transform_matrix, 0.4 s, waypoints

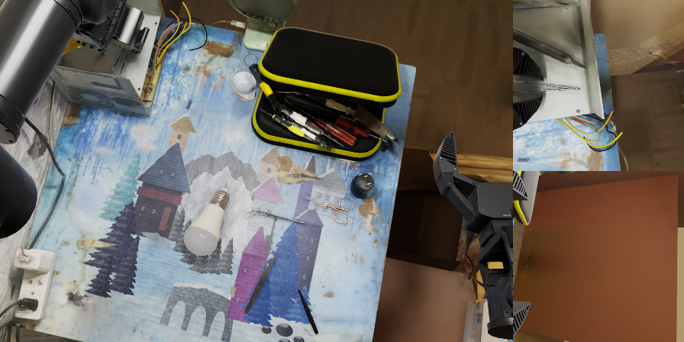R 482 -236 255, 97 12 -22, 13 -99 2, 94. L 616 305 107, 23 6 -97, -21 -97 -11, 16. Camera 190 35 1000, 25 3 -97, 12 -99 0
right matrix: 0.212 0.128 0.969 0.482 0.051 -0.992 0.119 -0.236 0.976 0.025 -0.217 0.255; gripper: 0.094
left matrix: 0.950 -0.214 0.229 0.616 -0.232 -0.971 0.058 0.305 0.210 -0.108 -0.972 0.107; gripper: 0.016

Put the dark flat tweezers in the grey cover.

left matrix: 0.946 -0.220 0.237 0.619 -0.239 -0.970 0.053 0.300 0.218 -0.106 -0.970 0.109; gripper: 0.017
